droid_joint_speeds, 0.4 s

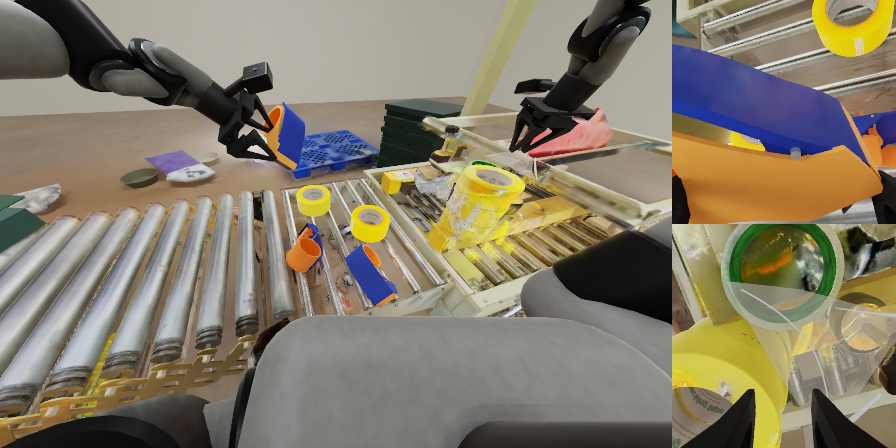R joints 9 155 32 -88 128 77 -27, 500 -372 289, 19 1 -98, 0 -100 -1, 27. L joints -103 76 -86 -100 50 2 -55, 484 202 292, 37 -59 -72, -93 -17 -34, 82. Torso joints 428. Base. Camera 60 61 452, 72 -2 -69, 0 -100 2

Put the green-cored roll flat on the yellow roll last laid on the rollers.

[0.00, 0.00, 0.00, 0.00, 0.00, 0.00, 0.00, 0.69, 0.00, 0.00, 0.00, 0.00, 0.00, 0.00, 0.00, 0.53, 0.000, 0.040, 0.031, 0.000]
